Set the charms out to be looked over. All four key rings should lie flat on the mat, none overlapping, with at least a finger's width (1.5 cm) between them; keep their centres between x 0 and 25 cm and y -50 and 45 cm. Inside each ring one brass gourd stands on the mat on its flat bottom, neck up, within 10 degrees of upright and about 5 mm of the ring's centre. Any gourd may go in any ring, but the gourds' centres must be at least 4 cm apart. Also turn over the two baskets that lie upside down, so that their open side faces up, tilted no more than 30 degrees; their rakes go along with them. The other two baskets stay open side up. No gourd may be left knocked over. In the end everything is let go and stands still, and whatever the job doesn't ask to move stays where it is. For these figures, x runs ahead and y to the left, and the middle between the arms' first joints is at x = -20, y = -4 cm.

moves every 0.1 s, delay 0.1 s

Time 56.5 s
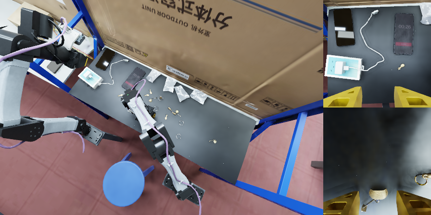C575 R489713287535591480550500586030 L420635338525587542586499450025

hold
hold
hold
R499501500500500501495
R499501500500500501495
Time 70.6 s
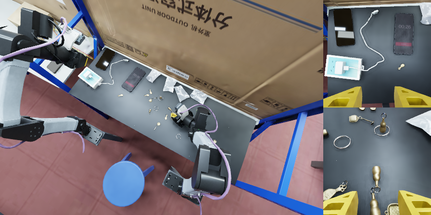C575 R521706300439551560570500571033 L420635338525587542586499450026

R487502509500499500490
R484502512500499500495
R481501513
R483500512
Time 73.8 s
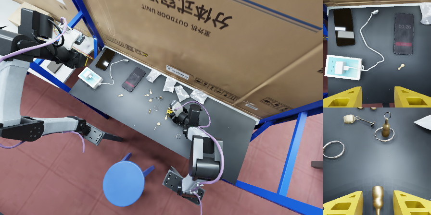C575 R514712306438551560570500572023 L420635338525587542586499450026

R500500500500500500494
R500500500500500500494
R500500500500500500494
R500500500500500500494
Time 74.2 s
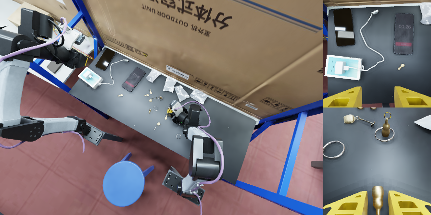C575 R514712306438551560570500572014 L420635338525587542586499450026

R500500500500500500495
R500500500500500500495
R500500500500500500495
R500500500500500500495
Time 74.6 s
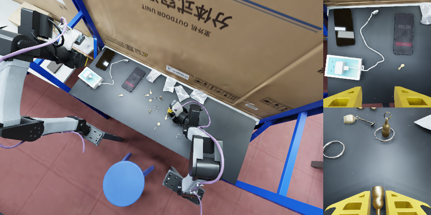C575 R514712306438551560570500572009 L420635338525587542586499450026

R500493500500500500507
R500485500
R501478497498499498500
R501470495496498496500
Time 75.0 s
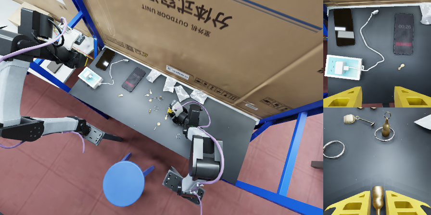C575 R514711305438552559570501572009 L420635338525587542586499450026

R502467492494495493500
R504469491493492489500
R504477485490490486500
R505485477487489484500
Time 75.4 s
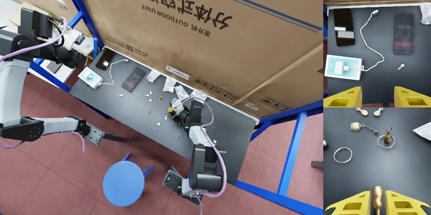C575 R515703304440560553566500575009 L420635338525587542586499450026

R505490472485488482500
R505491469484487481500
R505491468485486480500
R506490466485485479500
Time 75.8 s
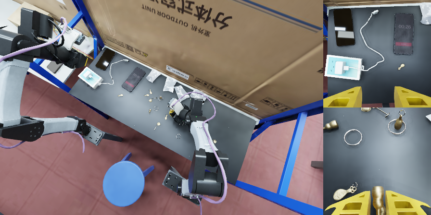C575 R517703299447576538558500581009 L420635338525587542586499450026

R507490466486485478500
R508489466486485477500
R509488466487485477500
R510488465488485477500
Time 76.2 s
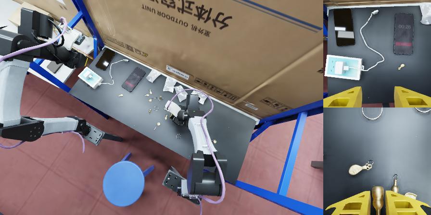C575 R518704293458588524548500588009 L420635338525587542586499450026

R511488465488486476500
R512487466489486476500
R513485468490486475500
R514484469491486475500
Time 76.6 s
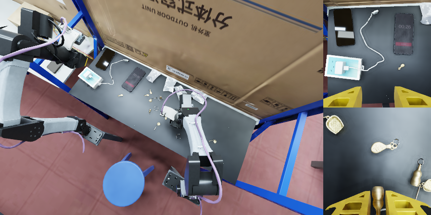C575 R519705285476597509536500593009 L420635338525587542586499450026

R515483470492486475500
R516483470493486474500
R517483470494486474500
R517483469494486473500
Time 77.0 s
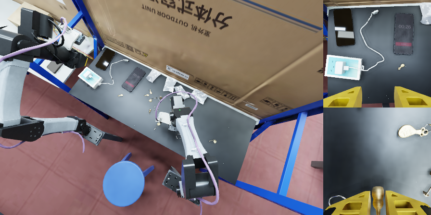C575 R520705280497600502523499597009 L420635338525587542586499450026

R519486466493487473500
R520489463492488472500
R521489465493488473500
R521488467494489474500
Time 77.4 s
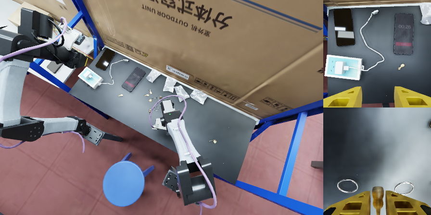C575 R522704274520598501510498600009 L420635338525587542586499450026

R521487471496491476500
R520486474496492478500
R519489478497494481500
R517490481498496484500
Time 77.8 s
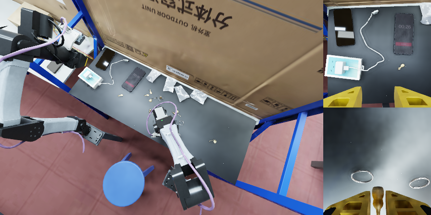C575 R523705268538593502498499600009 L420635338525587542586499450026

R516490483498498487500
R513492488499499490500
R511493491499499493500
R510496493499500494500
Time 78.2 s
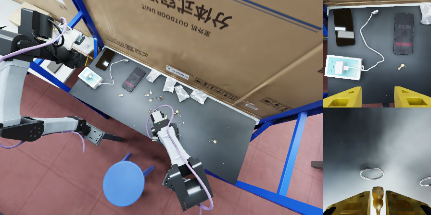C575 R525706265545589502495500600009 L420635338525587542586499450026

R509495494499500495500
R508494495499500495500
R508493493498500495500
R509493493498500495500
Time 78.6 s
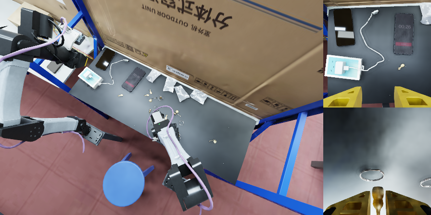C575 R526707265546589503495499600009 L420635338525587542586499450026

R509493492498500495500
R509493492497500495500
R508493493497500496500
R506494493497500497500
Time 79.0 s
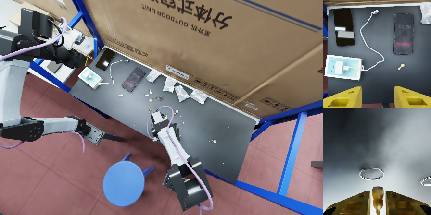C575 R527707265548588503495499600009 L420635338525587542586499450026

R505494493498500498500
R503495495
R502496497
R501498498
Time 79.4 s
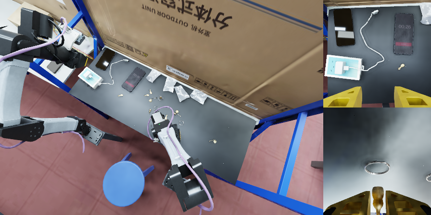C575 R528705264549587502495501600009 L420635338525587542586499450026

hold
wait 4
R500505502
R500508502500500499500
R499511503
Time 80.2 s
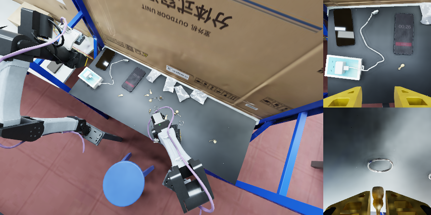C575 R528705263550587501495502600009 L420635338525587542586499450026

R498510505
R499512505
R498514506
R498515506
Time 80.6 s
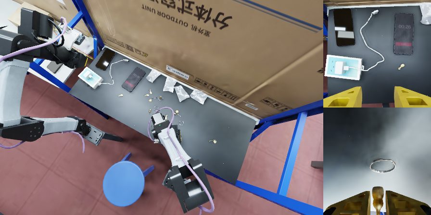C575 R528706262550587501495502600009 L420635338525587542586499450026

R498515506
R498515506
R498515506
R498514506
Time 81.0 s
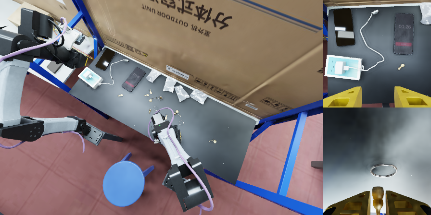C575 R528707262550587501495502600009 L420635338525587542586499450026

R498513506
R498512506
R498511506
R498511506
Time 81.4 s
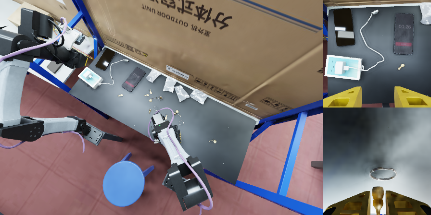C575 R528708263550587501495502600009 L420635338525587542586499450026

R498511505
R498509505
R499505504
R499501503
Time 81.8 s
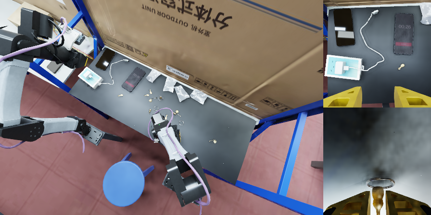C575 R528710263550586501495502600009 L420635338525587542586499450026

hold
hold
hold
R500500499500499500520
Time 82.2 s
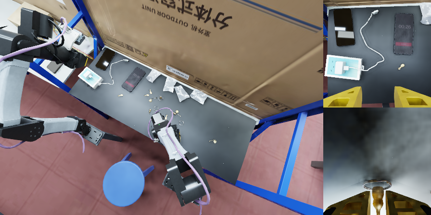C575 R528711264550587502495501600009 L420635338525587542586499450026

R500500499500499500520
R500500499500500500512
hold
hold
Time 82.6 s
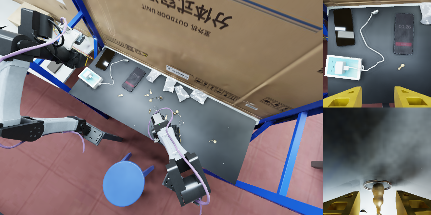C575 R528711264550586502495501600029 L420635338525587542586499450026

hold
R500492500
R500485500
R494474502499497500500
R488464504499494500500
R475465512501489501500
R467472515500484501500
R470481512498484500500
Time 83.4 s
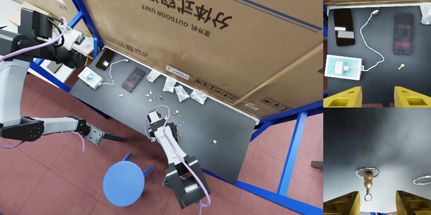C575 R523705267549587506489499599029 L420635338525587542586499450026

R471487515497483499500
R472492519496483498500
R474495519496483497500
R474496524496482497500
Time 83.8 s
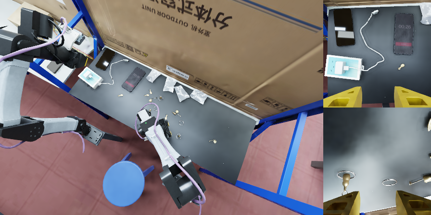C575 R512702273546587515473497596029 L420635338525587542586499450026

R474495528497481498500
R475495530498482498500
R475496533498482498500
R474496537499481499500
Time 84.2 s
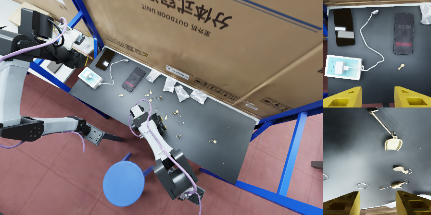C575 R504701282545587521457500590029 L420635338525587542586499450026

R474497538499481499500
R476497541500481500500
R476497544500481500500
R477497544501482500500
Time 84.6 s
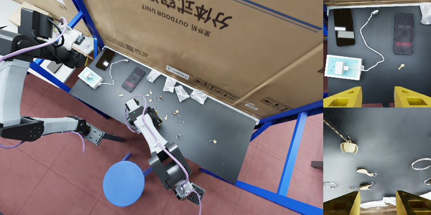C575 R496701293541587527443501582029 L420635338525587542586499450026

R479498547501482500500
R482499547501483500500
R487499542500486500500
R490500539500488501500
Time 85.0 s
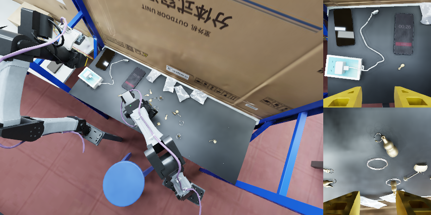C575 R490702304537587534432501573029 L420635338525587542586499450026

R492501534500489501500
R491501531500489502500
R493501524500492502500
R493504521500493503500
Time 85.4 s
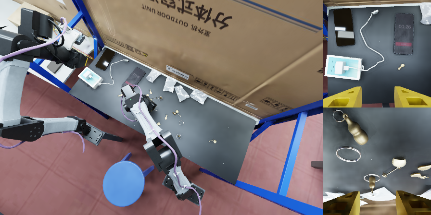C575 R489702312536586537425502567029 L420635338525587542586499450026

R493505519500494503500
R493507519500495503500
R494507519500495504500
R495504517500496504500
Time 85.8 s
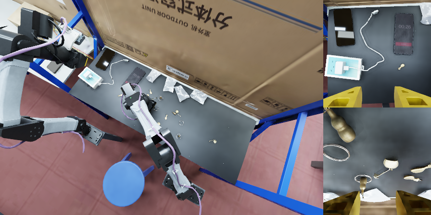C575 R488704315535586537423504563029 L420635338525587542586499450026

R496505514500497504500
R495506512501498504500
R495509510501498504500
R496509509501498504500
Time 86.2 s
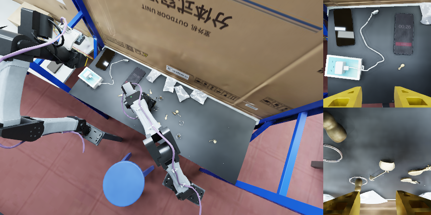C575 R487705317534586538422503562029 L420635338525587542586499450026

R496508508500498504500
R498508506499498503500
R498508505498498503500
R498508505498498503500
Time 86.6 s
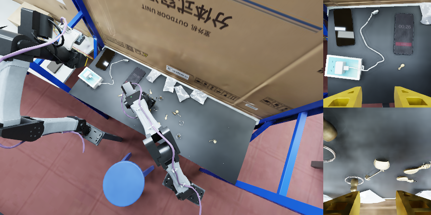C575 R487705318533586539422502562029 L420635338525587542586499450026

R498508505498498503500
R499506505499499503500
R499501505
R498498504
